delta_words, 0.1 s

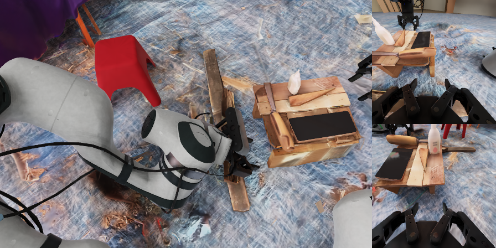R 486 758 548, -57 82 -5, -9 -1 100, 74. L 136 752 331, 74 67 6, 9 -1 -100, 82. Camera 856, -7 86 51, 100 8 0

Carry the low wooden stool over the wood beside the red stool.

R left 8 down 7 near 1 tipleft 2 L right 7 down 7 away 2 tipright 1 close 1
